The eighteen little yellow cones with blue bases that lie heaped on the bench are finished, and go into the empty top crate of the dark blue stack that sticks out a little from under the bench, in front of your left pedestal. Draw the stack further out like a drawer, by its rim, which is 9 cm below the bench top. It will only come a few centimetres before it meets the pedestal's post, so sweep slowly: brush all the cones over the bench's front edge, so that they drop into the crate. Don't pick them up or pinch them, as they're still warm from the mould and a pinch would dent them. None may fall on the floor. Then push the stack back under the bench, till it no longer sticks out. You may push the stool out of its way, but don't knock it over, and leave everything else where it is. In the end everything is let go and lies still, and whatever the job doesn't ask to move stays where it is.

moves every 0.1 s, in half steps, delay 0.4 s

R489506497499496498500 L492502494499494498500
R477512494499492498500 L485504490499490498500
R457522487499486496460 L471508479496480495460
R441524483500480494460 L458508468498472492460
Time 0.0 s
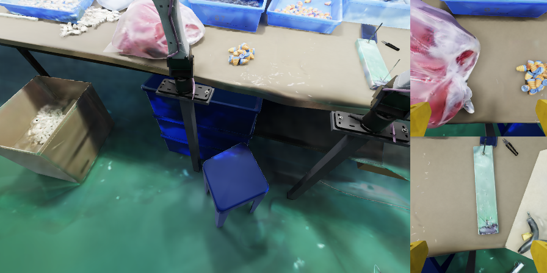C555 R657548399516588544594500467095 L488548456515588546595499470095

R430526480504476491465 L449508460497464490465
R428528479503474489485 L450510454497462490485
R437524484503478489492 L458510460497466488492
R440526486501480489500 L459514459495464489500
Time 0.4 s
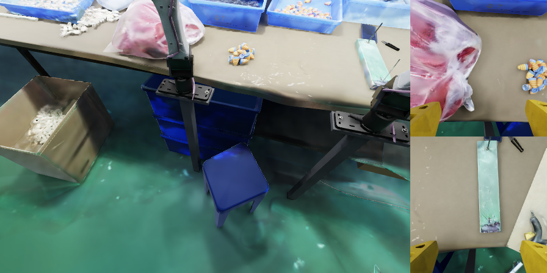C555 R652552398513589543596499473055 L484550454513588545597498476055

R440530488501480489500 L457516458492464488500
R444530487502482491500 L461516459492466488500
R443530483502484491500 L460516455492466488500
R441530483504484491500 L461516451494466485500
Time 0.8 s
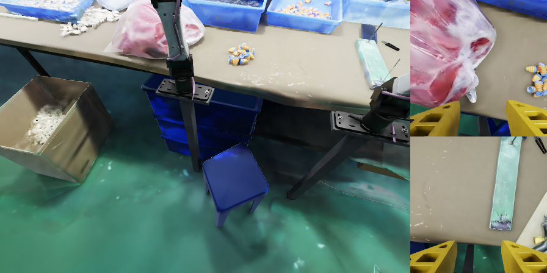C555 R639557395510589545599495489041 L476551449507588547600495495041

R446528486504486491500 L464516454494468485500
R446528484504486491500 L464516454494468485500
R444530487504486491500 L466518453492468486500
R449528487502488493500 L469518457492470486500
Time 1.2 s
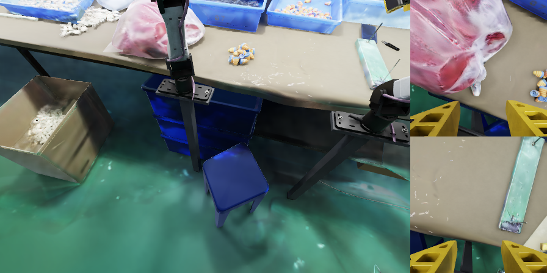C555 R627563392507589546599490505041 L468554444501589546599491515041

R449530487502488493500 L469518455494468485500
R444530487504488493500 L469518455494468485500
R447528488504488493500 L471516456494470487500
R447530488504488493500 L472516458494470487500
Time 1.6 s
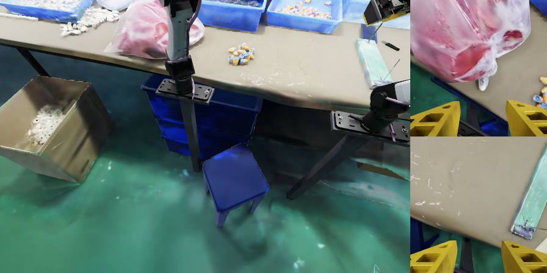C555 R616569389503589545597487519041 L459556438496590544593487533041

R445530491506488490500 L469516457494470485500
R447532490504488491500 L472516458496472485500
R445534491504486491500 L472518458496472485500
R443532491504486493500 L470522461494472485500
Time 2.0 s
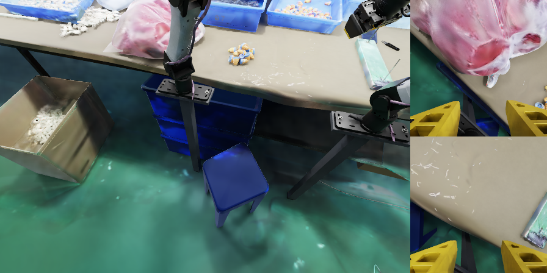C555 R605574386501589545594484531041 L452558432492591541585484551041

R445530491504486493500 L474522466494476485500
R442532492504486493500 L474522466494476485500
R437534491504484493500 L471522463496474485500
R443532491504484493500 L474522466496474485500
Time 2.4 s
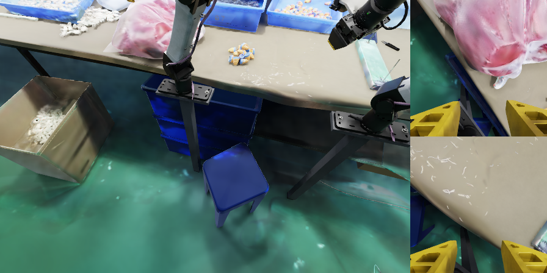C555 R595581383499589545588480543041 L444560426488592538572482567041

R442534492504482493500 L474526468498476484500
R437532491506482492500 L475530470498476484500
R442530492504482493500 L477530471498478486500
R437534491504480493500 L479538477501480487500
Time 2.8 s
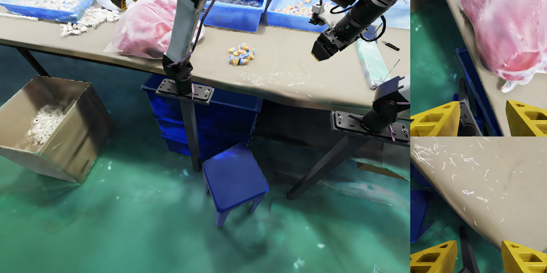C555 R583587380497590544581477554041 L437562420486593533559481578041

R435534491504480493500 L479544479503480487500
R439530490504480493500 L482544482504482486500
R435532491506478492500 L487554485506484486500
R430528495507476494500 L492564488509488487500
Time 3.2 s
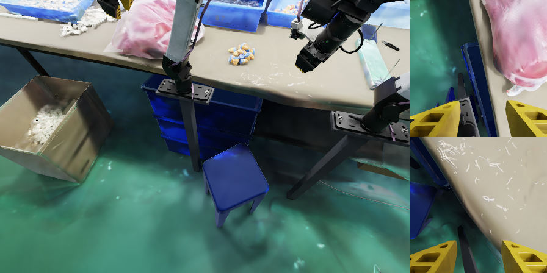C555 R573592378495590543573474563041 L432567415488595530547479586041

R433522498507478496500 L497560490509490487500
R432524501509478495500 L501564496511494488500
R434526502511478495500 L500570500514498490500
R436528501511478495500 L504576499515500487500
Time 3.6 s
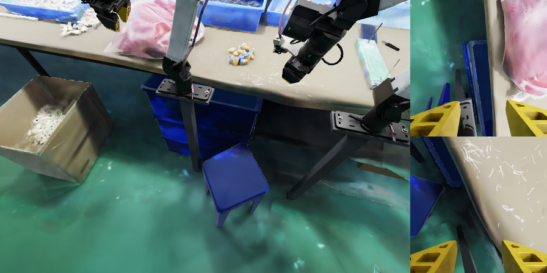C555 R564600375495591541564471571041 L430576411492595529536476590041

R439532505510478493500 L506578500516504489500
R442534508513480494500 L507578504516506491500
R440536509515480494500 L512582505518506491500
R456522506513486494500 L506556507515506494500
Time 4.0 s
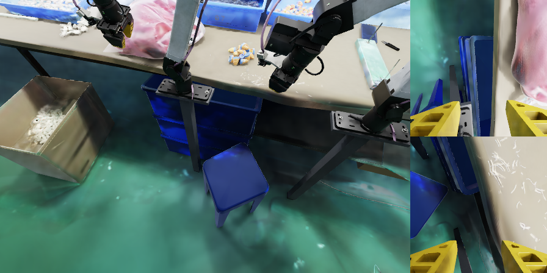C555 R555607374494591542555468577041 L430589409497595532530470591041

R459524509513486494500 L506556507515506494500
R458528514515488494500 L507560509515506496500
R454540515516486491500 L516578504518506491500
R463534510512488492500 L516562504514504492500
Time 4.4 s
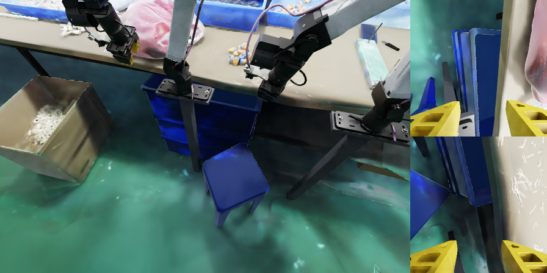C555 R548615374494590544546464581041 L432602408503593537529464589041

R464534512514488492500 L508558506515504494500
R461534515517488493500 L507562509517506495500
R457542516518486491500 L512574505518506491500
R466536512514488492500 L514562504516504491500
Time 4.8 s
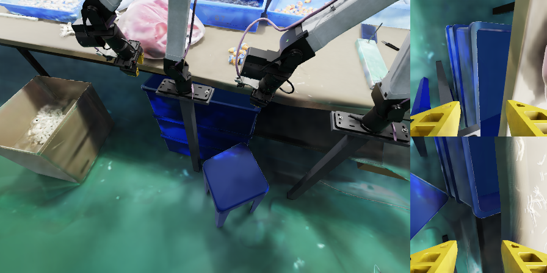C555 R543623375495588547540459582041 L434614408508591541528458587041

R472530512514490492500 L508548506515504496500
R472522512515492494500 L504538507515504500500
R474522511513492494500 L508538508513504496500
R480520510513492494500 L512534507513504494500
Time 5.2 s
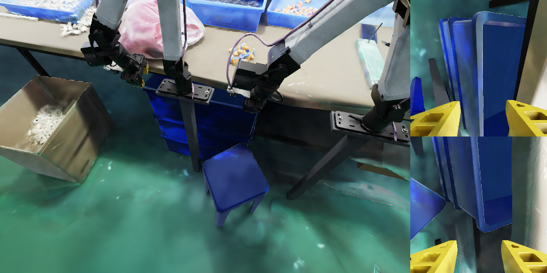C555 R538630376496586551535454582041 L436625407514588545526453584041

R486516508511494495500 L510526507511502495500
R486512508511494495500 L512518507511502495500
R485510506509494495500 L514514506511502495500
R487510506509494493500 L516514506510500493500
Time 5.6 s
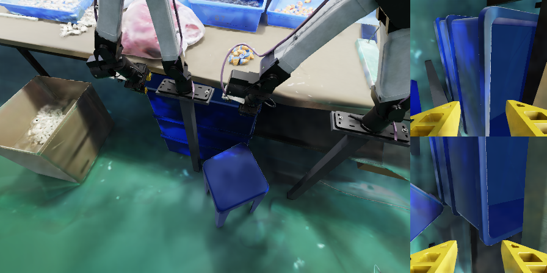C555 R535635377495584554531450581041 L436632407515587548528450582041

R489510505509496493500 L519514507510500491500
R491510505509496493500 L519514507510500491500
R495508504509496493500 L519508507510500491500
R497504503507496494500 L519502507508500492500
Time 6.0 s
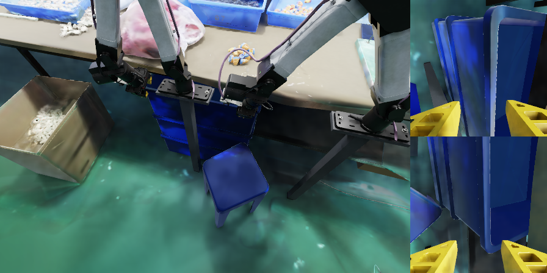C555 R533637378495583555530449580041 L435635407515586549529449581041

R497502503507498494500 L519498507509500493500
R499500502507498494500 L519496509508500492500
R499502502507498494500 L521496509508500492500
R501502502505498495500 L521496507508500492500
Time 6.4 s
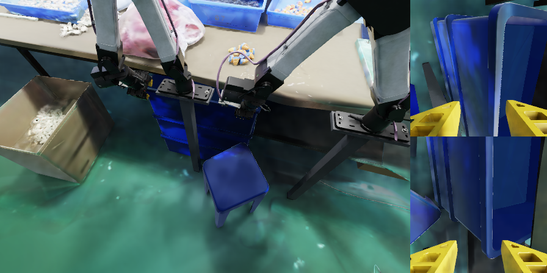C555 R532638378495583556529447580041 L435638407515585550529448580041

R502502501505498495500 L521496507507500490500
R504500501 L518496503506500490500
L513496503502500493500
L507496502
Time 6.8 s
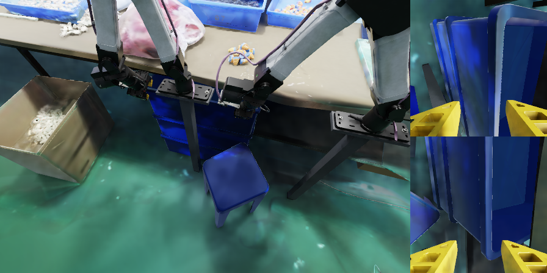C555 R531638379495582557528446579041 L436638407515585551529447580041

hold
hold
hold
hold
